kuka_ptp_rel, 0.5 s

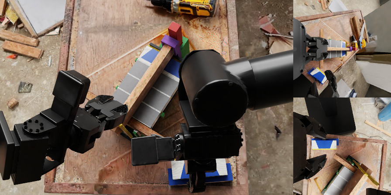R joints -65 -36 83 -121 -104 80 -42, 255 -55 81, 6 17 -98, 97 -23 2, 68. L joints -41 50 -43 -129 86 67 27, 402 56 188, 41 -49 -77, -77 -64 -1, 0. Camera 141 -52 849, 36 5 -93, -29 -94 -17

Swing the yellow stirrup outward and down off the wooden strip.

R: PTP_REL {A1 -0.45, A2 1.43, A3 7.35, A4 2.24, A5 11.11, A6 -5.81, A7 8.34}
R: GRIP(67.5)
L: PTP_REL {A1 1.76, A2 0.22, A3 -1.77, A4 0.48, A5 -5.26, A6 -2.24, A7 -3.04}
